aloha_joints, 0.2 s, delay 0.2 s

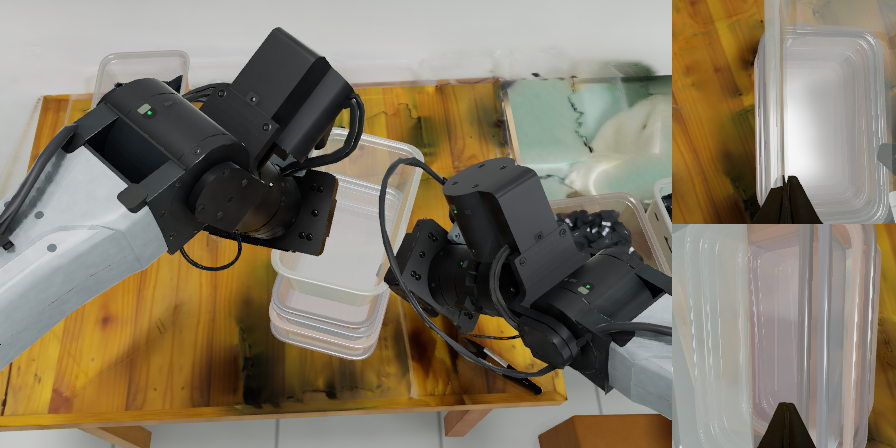R joints 36 70 43 -22 -14 64, 245 -38 135, 38 58 -72, -23 -70 -68, 0. L joints -41 86 83 -64 -7 -25, 269 54 207, 36 -16 -92, -27 -96 7, 2. Camera 0 4 707, 46 2 -89, 1 -100 -2
[-0.719, 1.505, 1.443, -1.120, -0.116, -0.442, 0.02, 0.620, 1.216, 0.749, -0.377, -0.251, 1.114, 0.00]

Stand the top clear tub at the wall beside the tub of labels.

[-0.710, 1.509, 1.447, -1.121, -0.115, -0.438, 0.00, 0.615, 1.213, 0.749, -0.389, -0.252, 1.109, 0.00]
